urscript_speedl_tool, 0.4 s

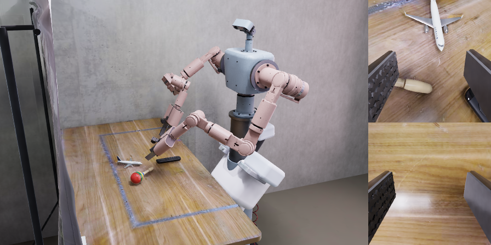R -122 770 1880, -43 89 -16, -35 0 94, 62. L -176 773 1639, -65 68 34, 27 -21 94, 58. Camera 873, 0 34 94, 100 0 0

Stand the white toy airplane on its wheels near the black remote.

speedl(in_tool([0.078, 0.229, -0.040, 0.01, -0.20, 0.00]), a=5) # right
rq_move(62) # right
speedl(in_tool([0.039, 0.041, 0.130, 0.13, 0.00, -0.20]), a=5) # left
rq_move(79) # left
